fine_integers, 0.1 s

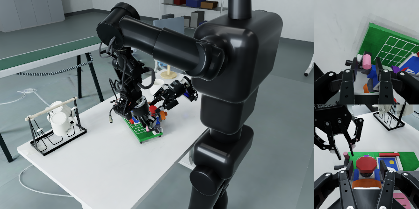R 303 52 121, 39 77 -50, 89 -45 0, 59. L 274 139 79, -4 -34 -94, 99 -11 0, 35. Camera -257 801 704, 50 -69 -52, -81 -59 0
30293,5248,12129,-19959,-12307,-11452,5884,27408,13913,7939,21497,19227,-3817,3503

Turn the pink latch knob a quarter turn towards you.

30408,5596,11910,-19939,-12248,-11472,5774,27394,13923,7939,21497,19234,-3819,3558
